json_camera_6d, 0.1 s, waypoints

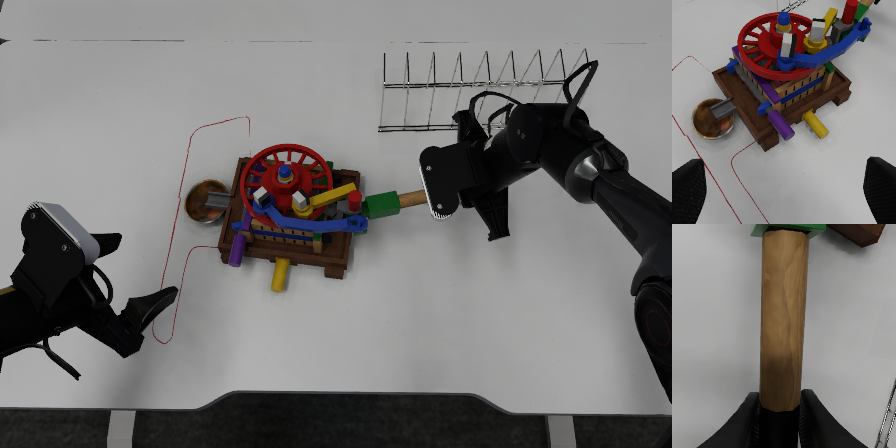R 161 -45 855, -23 21 95, -24 -96 15, 20. L -212 49 686, 54 -24 81, 73 62 -30, 85. Camera 853, -1 -42 -91
{"right": {"position": [0.161, -0.045, 0.855], "rotation": [-0.944, 0.195, -0.268, -0.241, -0.959, 0.151], "gripper": 0.020}, "left": {"position": [-0.212, 0.049, 0.686], "rotation": [0.427, -0.747, -0.509, 0.726, 0.619, -0.300], "gripper": 0.085}}

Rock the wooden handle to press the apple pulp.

{"right": {"position": [0.161, -0.048, 0.855], "rotation": [-0.945, 0.194, -0.265, -0.237, -0.961, 0.141], "gripper": 0.020}, "left": {"position": [-0.212, 0.049, 0.686], "rotation": [0.432, -0.742, -0.513, 0.721, 0.626, -0.297], "gripper": 0.085}}
